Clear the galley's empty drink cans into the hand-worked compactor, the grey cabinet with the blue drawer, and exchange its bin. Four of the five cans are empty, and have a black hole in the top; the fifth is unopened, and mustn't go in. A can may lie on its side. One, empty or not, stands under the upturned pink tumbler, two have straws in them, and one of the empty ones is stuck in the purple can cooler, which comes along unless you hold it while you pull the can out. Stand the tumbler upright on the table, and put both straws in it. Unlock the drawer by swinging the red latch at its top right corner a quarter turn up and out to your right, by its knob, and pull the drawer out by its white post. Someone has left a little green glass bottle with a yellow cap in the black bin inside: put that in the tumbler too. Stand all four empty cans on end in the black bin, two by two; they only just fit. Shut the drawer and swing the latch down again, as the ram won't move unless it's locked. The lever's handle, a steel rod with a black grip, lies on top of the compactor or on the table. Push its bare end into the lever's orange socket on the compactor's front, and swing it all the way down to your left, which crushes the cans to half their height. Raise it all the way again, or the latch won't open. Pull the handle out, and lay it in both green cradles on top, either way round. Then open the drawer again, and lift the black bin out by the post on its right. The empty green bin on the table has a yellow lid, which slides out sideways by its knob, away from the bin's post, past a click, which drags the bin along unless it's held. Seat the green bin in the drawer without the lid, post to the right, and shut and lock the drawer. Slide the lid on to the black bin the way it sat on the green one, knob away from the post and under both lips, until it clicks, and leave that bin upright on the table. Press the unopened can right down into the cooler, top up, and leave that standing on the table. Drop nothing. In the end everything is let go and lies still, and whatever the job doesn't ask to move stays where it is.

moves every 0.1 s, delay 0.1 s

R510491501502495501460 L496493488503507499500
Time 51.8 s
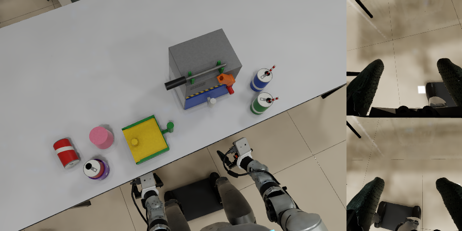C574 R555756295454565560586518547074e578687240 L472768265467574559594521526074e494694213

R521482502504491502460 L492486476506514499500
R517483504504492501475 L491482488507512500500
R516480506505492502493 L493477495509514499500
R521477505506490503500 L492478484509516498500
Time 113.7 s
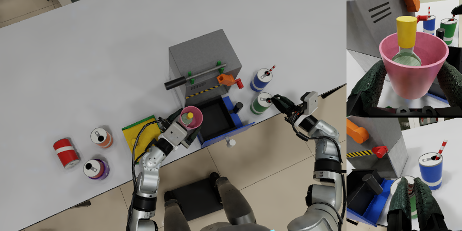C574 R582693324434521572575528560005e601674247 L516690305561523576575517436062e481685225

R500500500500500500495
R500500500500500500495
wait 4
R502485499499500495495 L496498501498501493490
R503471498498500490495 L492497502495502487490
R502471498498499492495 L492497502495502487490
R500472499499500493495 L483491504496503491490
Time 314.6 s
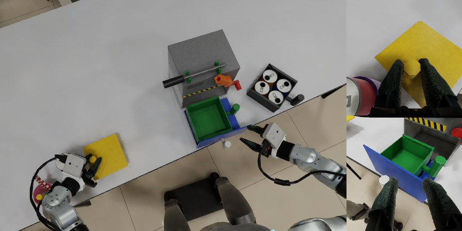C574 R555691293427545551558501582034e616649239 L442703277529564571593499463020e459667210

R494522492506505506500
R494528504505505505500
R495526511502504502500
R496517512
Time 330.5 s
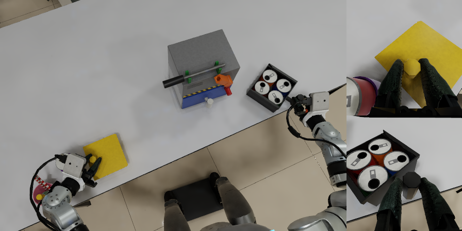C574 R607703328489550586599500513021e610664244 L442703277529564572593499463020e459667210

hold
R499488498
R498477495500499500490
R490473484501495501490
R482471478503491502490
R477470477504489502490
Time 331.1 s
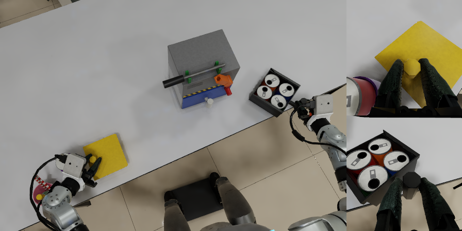C574 R608700322488554583599498516021e613660240 L442703277529564572593499463020e459667210

R475468478505488503490
R475469477506488503490
R474469474506488503490
R480472486506491503490
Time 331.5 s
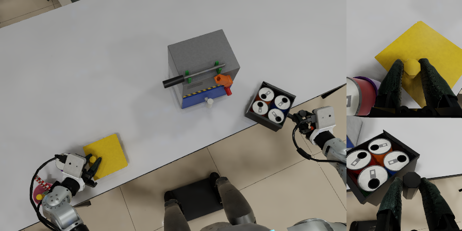C574 R602695310477556580596499528021e617654230 L442703277529564572593499463020e459667210

R476474488506490503490
R473477485505489502490
R467479478504487502490
R475482486504491502490
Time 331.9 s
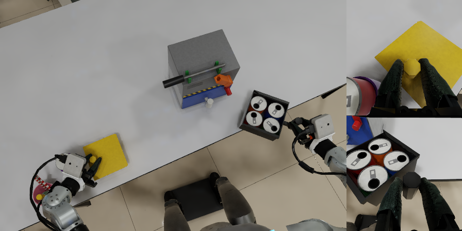C574 R594690302467554577592499540021e618650224 L442703277529564572593499463020e459667210

R472485492504491502490
R467489494503490502490
R460492491502488501490
R470494494502491501490
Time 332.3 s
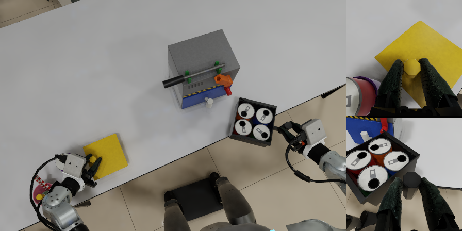C574 R583686299456552574586499552021e618648223 L442703277529564572593499463020e459667210

R470498498501492502490
R466500502501492502490
R459501502501490502490
R471502499499493502490
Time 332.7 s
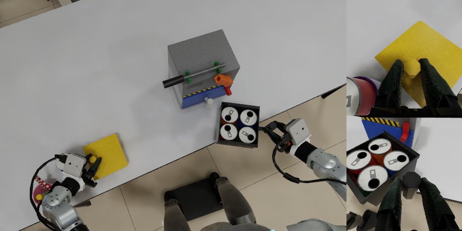C574 R571685299448550569579498562021e618649229 L442703277529564572593499463020e459667210

R472505499499494501490
R467505502499494501490
R458504502500491502490
R471506499498494502490
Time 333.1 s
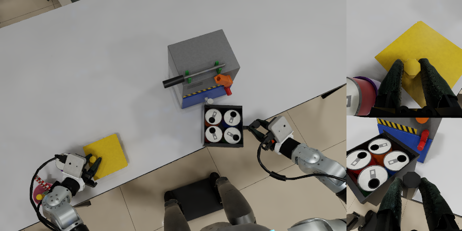C574 R559685300441550564572497569022e616652237 L442703277529564572593499463020e459667210

R473510498497495501490
R469509501498494501490
R459506503500491501490
R473507501499494500490
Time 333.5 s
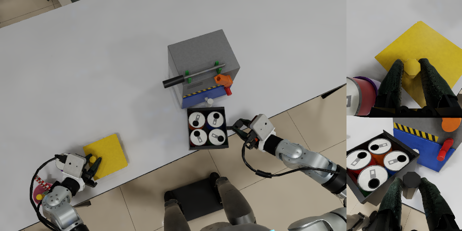C574 R547687300435550557566499575022e612657245 L442703277529564572593499463020e459667210

R474509500499495499490
R468508501500494500490
R457505502501491502490
R471504501500494501490
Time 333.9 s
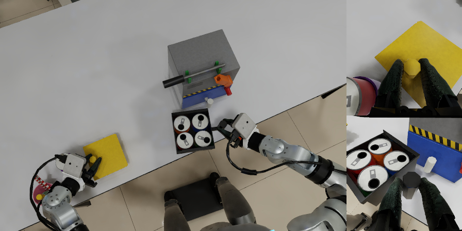C574 R536690301431551551559499581022e606662253 L442703277529564572593499463020e459667210

R473506501500494500490
R466504502501493501490
R456503502501491502490
R470502502501494502490
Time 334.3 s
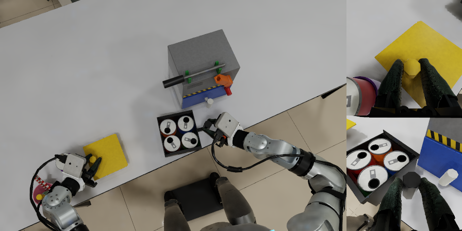C574 R525693301427552545553500585022e598666258 L442703277529564572593499463020e459667210

R471504502501494501490
R464502502502492502490
R453499501502490503490
R467499501502493502490
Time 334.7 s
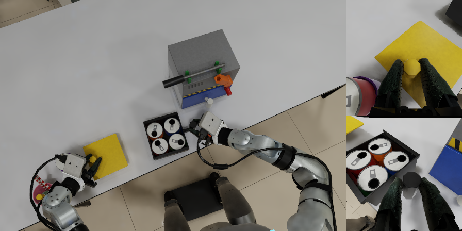C574 R514697302424552539545500589022e589668263 L442703277529564572593499463020e459667210

R472500502502494502490
R472499502502494503490
R468496500502494504490
R473495501502495503490
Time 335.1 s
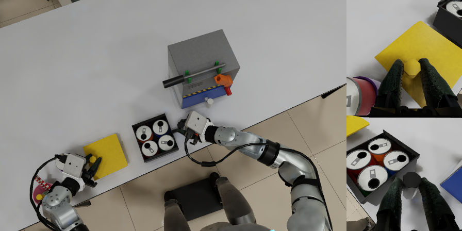C574 R506700302422553533540500592022e581669266 L442703277529564572593499463020e459667210

R478494501502495503490
R483495500502496503490
R486496499503497504490
R488497498503497504490
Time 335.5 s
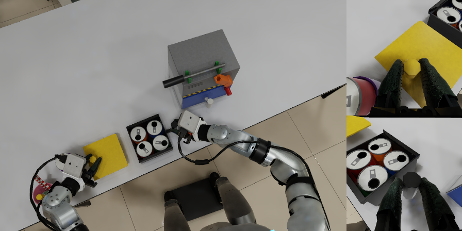C574 R501702303421553531537500593022e577669267 L442703277529564572593499463020e459667210

R489499498502497503490
R490500497501498502490
R491502497
R493502497
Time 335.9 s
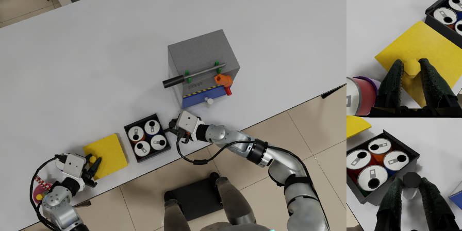C574 R500703304420551531536500593022e575670266 L442703277529564572593499463020e459667210

R494501496
R495500495
R495500495
R495500495
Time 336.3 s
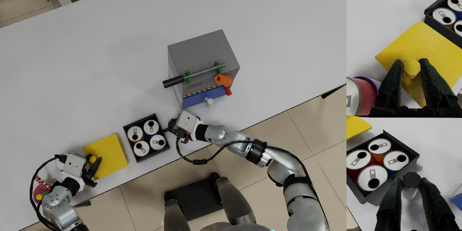C574 R499703304419550531536500593022e575670266 L442703277529564572593499463020e459667210

R495501495
R496500495
R497500497
R498500497
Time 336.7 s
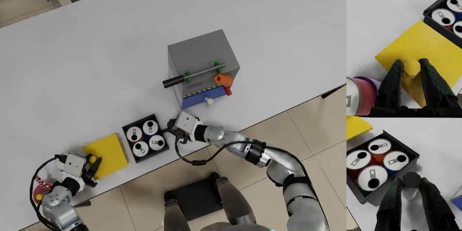C574 R498703303419550531536499593022e574671266 L442703277529564572593499463020e459667210

hold
hold
hold
hold
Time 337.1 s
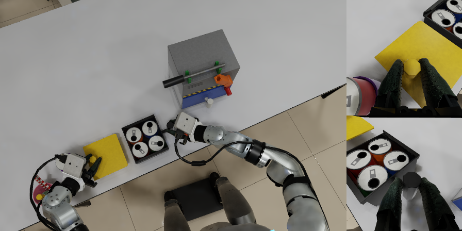C574 R498703303419550531535499594022e574671266 L442703277529564572593499463020e459667209

L507499504499500501490
L513498508499500502490
L517498509
L516500507
L513504505
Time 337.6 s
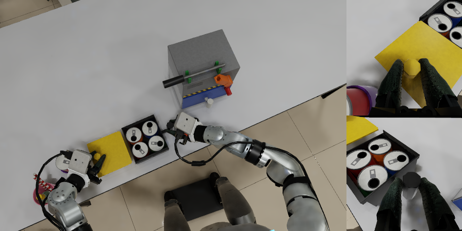C574 R498703303419550531535499594022e574670266 L446702279528565571593501463020e459667209

L510507503
L506506502
L503503501
L505502502
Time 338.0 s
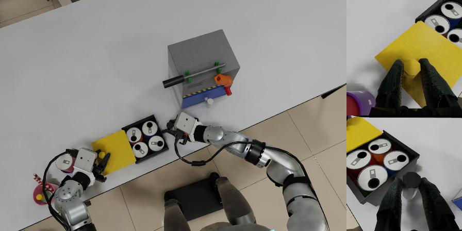C574 R498703303419550531535499594022e574670266 L448703280527565571593501463020e459669209

L508502503500501499490
L511501504
L512501504
L511501504
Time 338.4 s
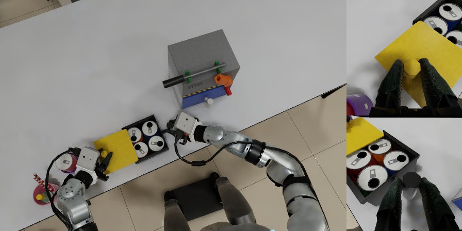C574 R498703303419550531535499594022e574670266 L450703281528565571593501463020e459669209

L510502503
L509502503
L510502503
L508502502
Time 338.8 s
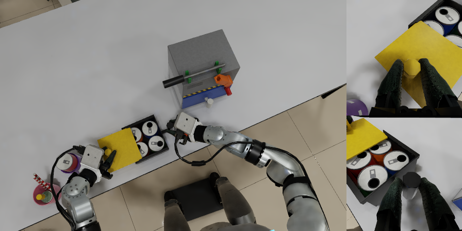C574 R498703303419550531535499594022e574670266 L453703283528565571593501463020e460670209

L506501501
L503501500
L503501500
L502502500
